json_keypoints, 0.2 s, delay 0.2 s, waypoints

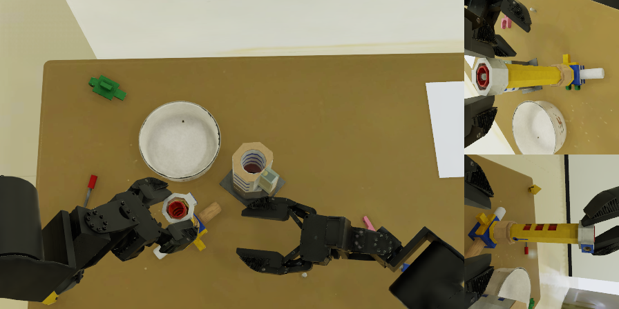R 296 -48 117, 23 94 -26, 97 -24 1, 59. L 326 55 235, 28 -47 -84, 86 50 0, 48. Camera 154 -16 1156, 27 -3 -96, -10 -100 0
{"right": {"points": [268.6, -160.0, 149.1, 258.2, -38.2, 117.2, 334.5, -56.9, 117.7]}, "left": {"points": [293.1, 111.5, 335.4, 355.7, 71.7, 235.2, 297.1, 37.7, 235.0]}}

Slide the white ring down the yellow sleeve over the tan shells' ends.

{"right": {"points": [269.4, -160.5, 148.0, 257.9, -38.5, 117.0, 334.9, -56.7, 117.7]}, "left": {"points": [290.3, 108.3, 334.1, 335.5, 59.8, 233.4, 315.9, 47.4, 233.2]}}
